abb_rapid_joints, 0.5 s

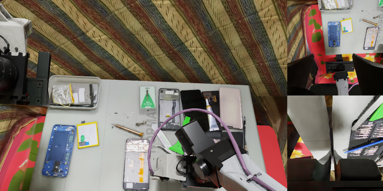R joints 31 79 41 -49 0 -57, 180 -156 34, 4 2 -100, 100 -2 4, 5. L joints 11 87 109 -88 5 11, 275 272 298, 41 -1 -91, -2 -100 0, 87. Camera 38 22 784, 46 1 -89, 4 -100 1
T_ROB_R: MoveAbsJ [31.4,79.0,40.9,-49.2,0.3,-57.4], vmax, fine, tool0;
T_ROB_R: g_MoveTo 4.6;
T_ROB_L: MoveAbsJ [10.5,87.1,109.3,-88.4,5.2,10.7], vmax, fine, tool0;
T_ROB_L: g_MoveTo 87.0;

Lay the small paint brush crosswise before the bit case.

T_ROB_R: MoveAbsJ [32.0,80.7,38.9,-48.1,0.7,-57.9], vmax, fine, tool0;
T_ROB_R: g_MoveTo 0.0;
